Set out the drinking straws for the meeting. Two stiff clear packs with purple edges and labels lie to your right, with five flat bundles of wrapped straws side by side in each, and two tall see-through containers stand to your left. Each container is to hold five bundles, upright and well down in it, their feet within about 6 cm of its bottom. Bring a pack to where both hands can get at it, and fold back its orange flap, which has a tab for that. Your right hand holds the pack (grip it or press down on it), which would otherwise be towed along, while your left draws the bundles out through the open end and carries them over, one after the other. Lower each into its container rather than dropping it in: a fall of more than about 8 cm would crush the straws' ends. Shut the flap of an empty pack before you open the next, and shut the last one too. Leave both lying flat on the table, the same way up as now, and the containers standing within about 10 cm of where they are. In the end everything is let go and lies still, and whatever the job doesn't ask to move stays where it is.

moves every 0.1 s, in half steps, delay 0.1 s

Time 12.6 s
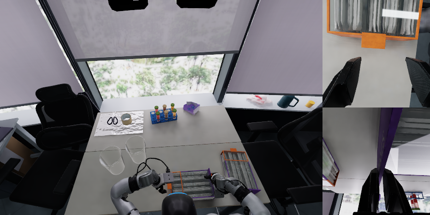C546 R566739330498588547400501495004e589681274 L498736316539592499510495401056e445692300

R505508493 L515494522507508507500
R505508493 L515498519504508507500
R503506494 L510494520507504505500
R503504494 L506490522507500502500
R503504494 L503488519507498499500
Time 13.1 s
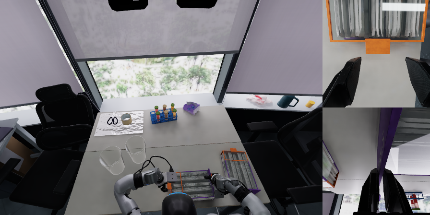C546 R566739330498588547400500495004e589681274 L500737317534594497504496400056e449688303

R502504496 L503488519507498499500
R502504496 L505486517507500499500
R500502497 L503486516507500499500
L504490513507500499500
L501494507
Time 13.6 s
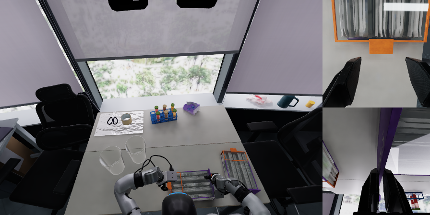C546 R566739329498588547400500495004e589681274 L500736319534594499504497400056e449688303

L501494507
L501494504
hold
hold
hold
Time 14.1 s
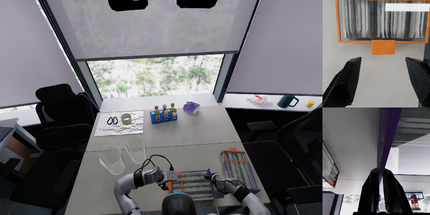C546 R566739329498588547400500495004e589681274 L501735320534594500504499400056e449688303

hold
L503516500
L506532500
L507544499
L507548499
L507548499
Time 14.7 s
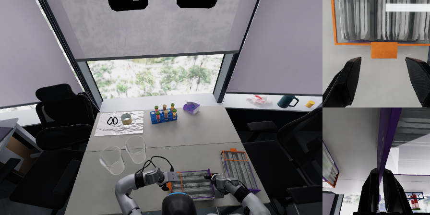C546 R566739329498588547400500496004e589681274 L502740320534594500504499400056e450690303

L509548498
L504534499499502501478
L501518499499502501478
L499508499499502501487
L499506501501500501495
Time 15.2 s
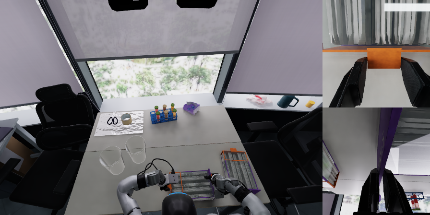C546 R566739329498588547400500496004e589681274 L503746319534594499503498400040e451694304

L499506501501500501495
L499506501501500501495
L500488503501500501505
L501472501
L511442501
L521418502
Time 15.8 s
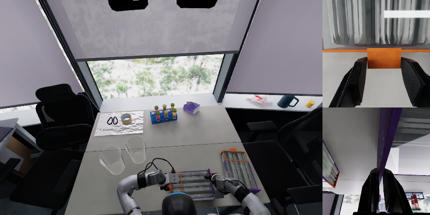C546 R566739329498589547400500496004e589681274 L503744319533594499503498400040e452693305

L545410502500500500500
L564412502499500501500
L575432502498498504500
L581450500497498503500e584448515
L567470499e566454505
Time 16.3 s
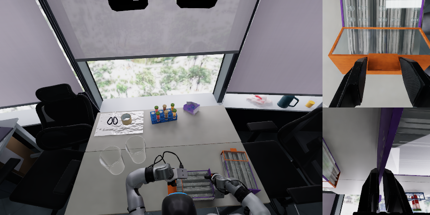C546 R567739329499589546400501496005e589681274 L514728320529596501502500400040e464683309

L568488500496498501500
L574502501496498504500
L571506503
L552518504497496506500
L540526502496496504500
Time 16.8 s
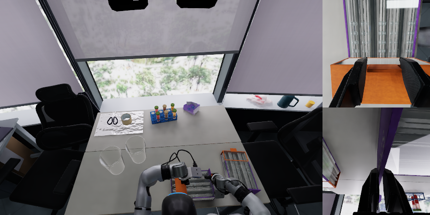C546 R567739329499589546400501496004e589681274 L530725321526596501502501400040e481677309

L534528502497498506500e544496489
L524526503497496506500e536494489
L511520501496496504500
L507520499494496503500
L503520500496498504500
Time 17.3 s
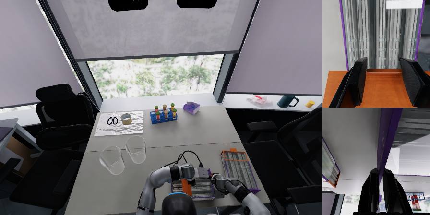C546 R567739329499589546400501496004e589681274 L538729321526597501502500400040e490677307

L503522500497498506500
L503520500
L501520499
L501520499
L497518500
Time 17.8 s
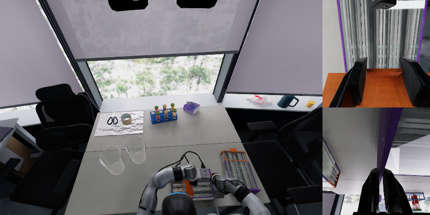C546 R567739329499589546400501496004e589681274 L540731321526597501501500400040e492678306

L493514498496496504500
L492512500497496503500
L490510498497496503500
L490510498496496504500
L487508498497498506500
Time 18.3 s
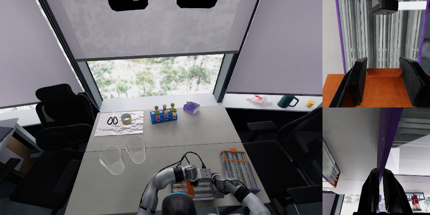C546 R567739329499589546400501496004e589681274 L542732321526596501502500400040e493679306

L489508499497498506500
L489506499
L489506499
L489506499
L489504499
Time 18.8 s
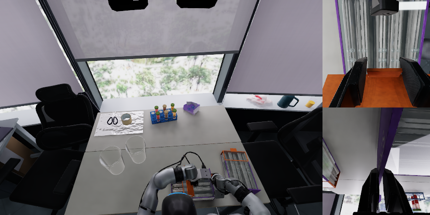C546 R567739329499589546400501496004e589681274 L542733321526596500502500400040e493679306

L489506499
L490504501
L490504501
L490504501
L490506501
L490504501
L492504500
L490504501498496504518
L492504500498496504518
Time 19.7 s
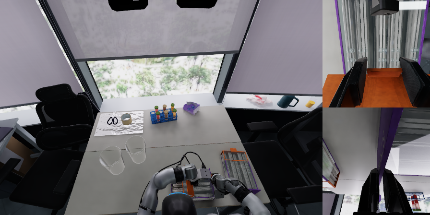C546 R567739329498589547400500496004e589681274 L540733321524597500502499400042e493679306

L504498499500500497513
L506498500
L504498499
hold
hold
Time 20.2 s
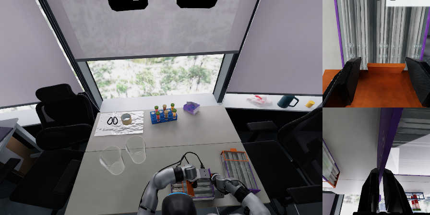C546 R567739329498589547400500496004e589681274 L539734321523597500504499400057e493678306

L499454499
L497412497
L487384495
L478386490
L450426489497500497495
L430466485499500496495
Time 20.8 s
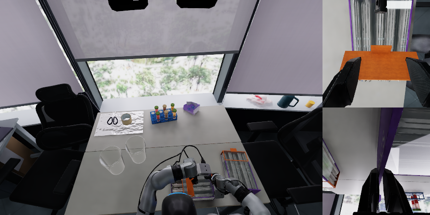C546 R567739329498589547400500496004e589681274 L536714321525597501504500400056e490667303

L426490475497502494500
L432502467500506494493
L432510467500506494493e412500499
L434516466499506493495e413498490
L445534463499506493492
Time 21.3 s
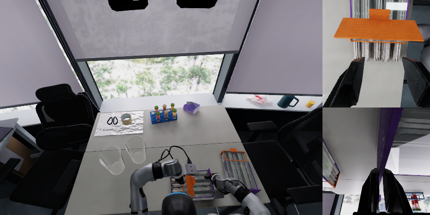C546 R567739329498589547400500496004e589681274 L519713318529596501506500400047e471667305

L457554458499506493493
L464558460499506493495
L479562462499506493493
L495566464502506493493
L500566467502504493500
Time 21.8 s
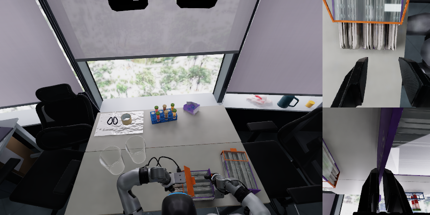C546 R567739329498589547400500496004e589681274 L509724312533595500505499400036e456672304

L501544477
L502536482499502496494
L505534485500502497494
L504536483
L503530489
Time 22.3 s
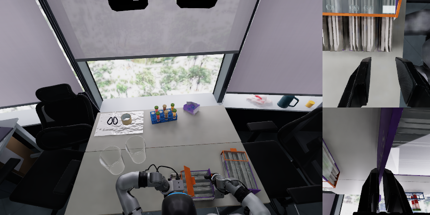C546 R567739329498589547400500496004e589681274 L508735307535594500504498400029e453679305

L502524490502502496500
L503520492
L505516493
L505514493
L505516490
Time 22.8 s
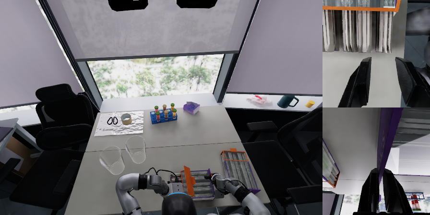C546 R567739329498589547400500496004e589681274 L508740306536593501505499400029e452683305

L505516490
L505510493
L504504496
L504500496
L504500496
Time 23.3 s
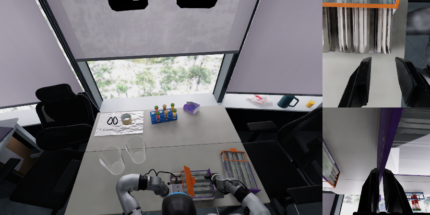C546 R567739329498589547400500496004e589681274 L508742305536593501505499400029e452684305

L504500496
L504500496
L504500496
L503500497
hold
hold
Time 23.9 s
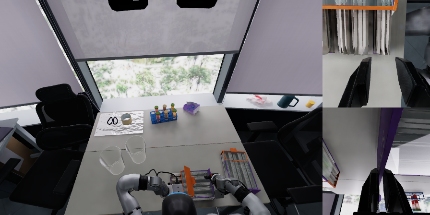C546 R567739329498589547400500496004e589681274 L508742304536593501504499400029e453685305

hold
L510522499499502499500
L520542501
L525560504
L526564511
L516542512504500502471
L505518512504500502471
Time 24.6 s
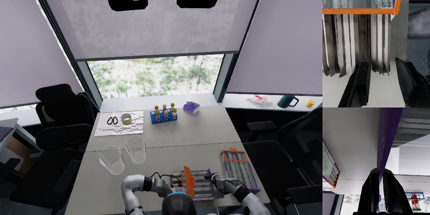C546 R567739329498589547400500496004e589681274 L513752304537593499502498400023e457692307

L498502504500500500483
L497502503500500500492
L499502501501500501492
L499502501501500501492
L483500499
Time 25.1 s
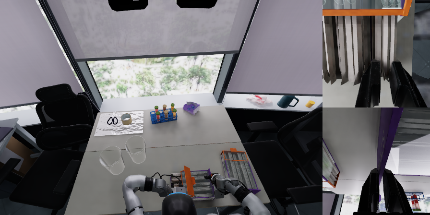C546 R567739329498589547400500496004e589681274 L513753304537593499502499400008e457693307

L467500500
L439500499
L422502498
L428502498
L422504498e437490449
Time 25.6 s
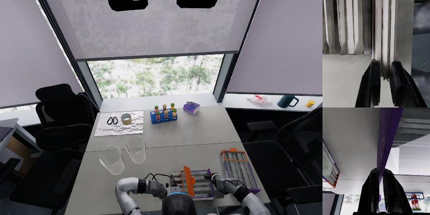C546 R567739329498588547400500496004e589681274 L506752304539592499503498400008e450691303

L417504497e436488439
L421504499
L419502500503502506492
L415504499
L421506496
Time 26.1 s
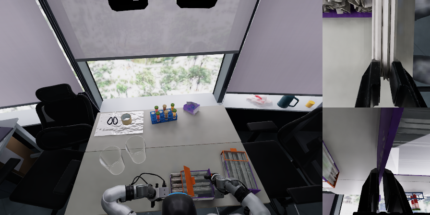C546 R566739329498588547400500495004e589681274 L490752304540592500502499400008e437688290

L419506498
L412508496500500506492
L418508493497498506492
L420504495498500507492
L419496498498500507492
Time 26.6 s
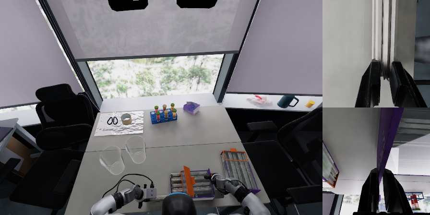C546 R566739329498588547400500495004e589681274 L473752304538592500502499400008e431682277

L427494497
L442458493499502517492
L449422492499502531492
L458390495498500542492
L469384493496502547492
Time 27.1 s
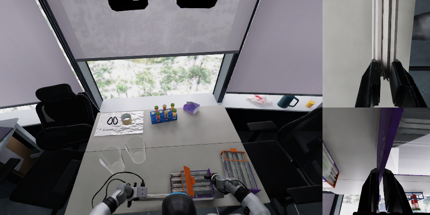C546 R566739329498588547400500495004e589681274 L459743304525597501502500400008e430677269

L484394518499508544492
L492404542505516541492
L506426563507522531492
L506440573510520526492
L507456567508518520492
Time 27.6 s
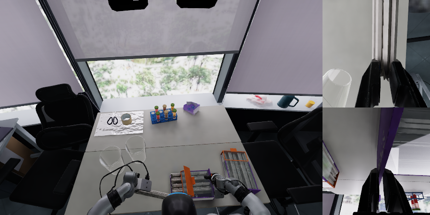C546 R566739329498588547400500495004e589681274 L459723310497600501487500401008e432674276

L507460564506520519492
L506466563502520520492
L506472557501518518492
L507470561502520520492
L510466564503522519492
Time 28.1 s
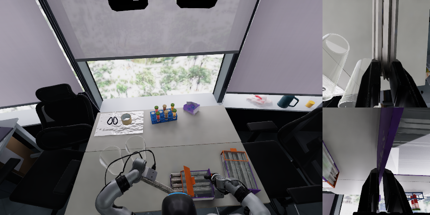C546 R566739329498588547400500495004e589681274 L462713325484598508469503405008e440668287

L511464563505522517492
L507452570509524519492
L505440577512528522492
L489420575516530526492
L473408562520528528492
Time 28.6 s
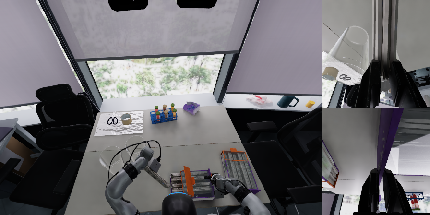C546 R566739329498588547400500495004e589681274 L465704339471594517449500414008e450661293

L450396543524524529492
L436392528528522531492
L426386513531520531492
L419384509531518531492
L419382506531518531492
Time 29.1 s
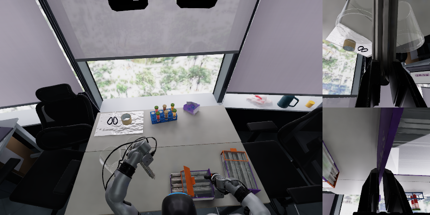C546 R566739329498588547400500495004e589681274 L455681347458581541433503426008e452655289

L418382505531516531492e497478464
L413392506531518531492e494482467
L403406507530516533492
L401440507524514529492
L403458507523512525492
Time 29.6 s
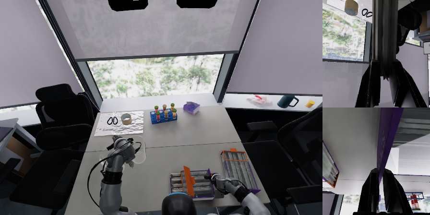C546 R566739329498588547400500495004e589681274 L437658349451558565422504438008e450652282

L413472506520510522492
L442482504513504518492
L452488503511504515492
L459494505508504512492
L456496505508504512492
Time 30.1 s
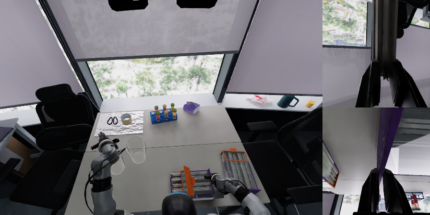C546 R566739329498588547400500495004e589681274 L422654350450543575418502444008e445654279

L464496505507504510492e486516502
L469496504507502507492e486516502
L480492505508504506492
L486488502508502506492
L484494503505502506492
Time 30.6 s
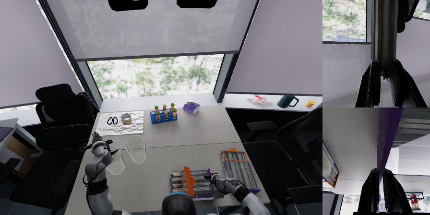C546 R566739329498588547400500495004e589681274 L415654350450537578416501446008e442657278

L487494506504504504492
L486496505504502504492
L484500501
L491500502
hold
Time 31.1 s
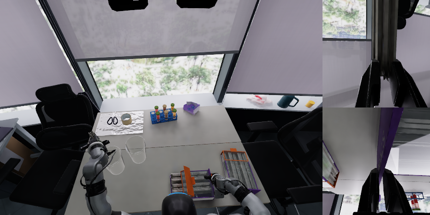C546 R566739329498588547400500495004e589681274 L412654351450534580415501447008e441658278

hold
hold
hold
hold
hold
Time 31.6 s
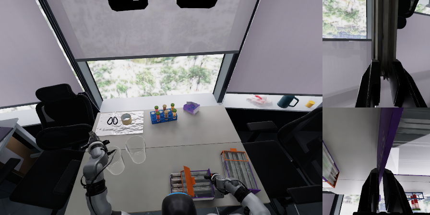C546 R566739329498588547400500495004e589681274 L412654351450534580415500447008e441658278

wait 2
L499530501
L496560501499500499492
L500572503
L510568508500506497492
L505572506499504496492
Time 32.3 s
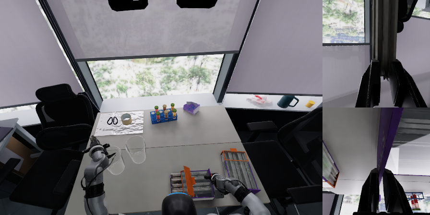C546 R566739329498589547400500495004e589681274 L410664351449535579416499446008e436663275

L504562504
L504560504
L501566504502502496492
L501552504
L504548504502502496492
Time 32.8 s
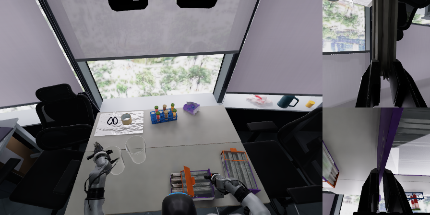C546 R566739329498589547400500495004e589681274 L409680351450538578416500446008e433670272

L501552504
L494564500502502493492
L493558498505502493492
L487546495507502493492
L488540492507502493492
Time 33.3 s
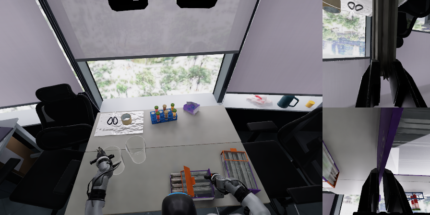C546 R566739329498589547400500495004e589681274 L408694351452541578416502446008e431673270

L488532492507500493492
L489526494507500496492
L492516497506500497492
L494510497506500497492
L497502500504500499514
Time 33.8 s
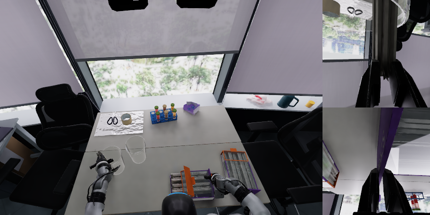C546 R566739329498589547400500495004e589681274 L405702350453541579416506447008e431675268

L499498499504500499513
L500494500503500497510
L501494501
L500494500
L500494500
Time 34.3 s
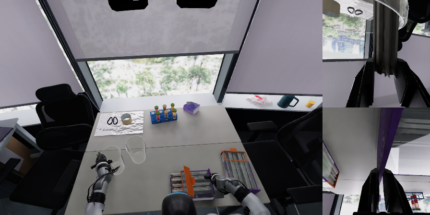C546 R566739329498589547400500495004e589681274 L405703349454540579416507447020e430676267

L514480477498496491500
L528468453492490483500
L541466441488490478500
L558482445481492474500
L566490445480490472500
L556496460484492477500
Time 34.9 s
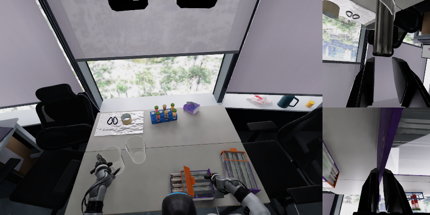C546 R566739329498589547400500495004e589681274 L410697339453551572423515438020e430678262

L562512470485492478500e502490496
L569526478484490477500e503486503
L569522486490492477500
L573516491493490474500
L570530482487486474500
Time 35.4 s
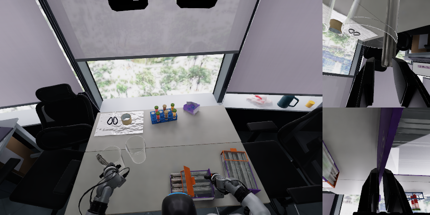C546 R566739329498589547400500495004e589681274 L423700334457566562430520431020e430677262

L566534483486488475500
L565540479483486475500
L566544478481486474500
L562540479483486475500
L561540477483484475500
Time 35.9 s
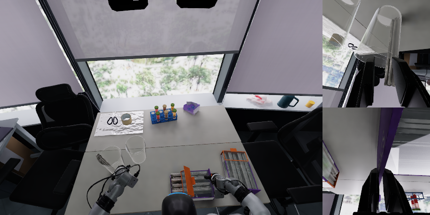C546 R566739329498589547400500495004e589681274 L438706331465578552440525424020e431674267

L565542476481484474500
L561540477483486475500
L559540476483484475500
L565540476481484474500
L559536479484484477500
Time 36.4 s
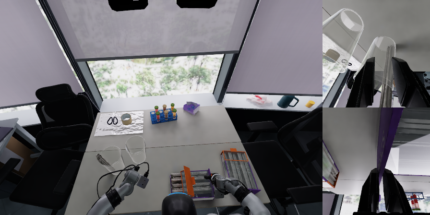C546 R566739329498589547400500495004e589681274 L452714327476588540452525416020e433671274

L559534479486484475505
L563536480484482474505
L559532482484486477500
L559532482486484475500
L563532480487482474500e519518545
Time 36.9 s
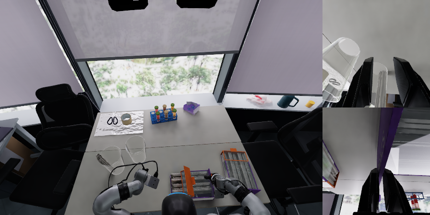C546 R566739329498589547400500495004e589681274 L466722323489596527465522409024e438669285

L559530482487484477500e518520543
L562524485488484475500
L564522487488484475500
L559524487488486478500
L557522489490484477500
